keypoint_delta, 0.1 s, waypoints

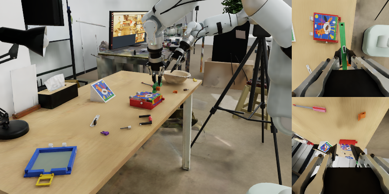R 135 342 1450, -55 74 -38, 73 21 -65, 46. L 54 339 1129, 7 97 22, 96 -1 -29, 14. Camera 484, 0 33 94, 100 0 0

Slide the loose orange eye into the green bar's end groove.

R500499501497500502503501496 L511524533488499506515499500
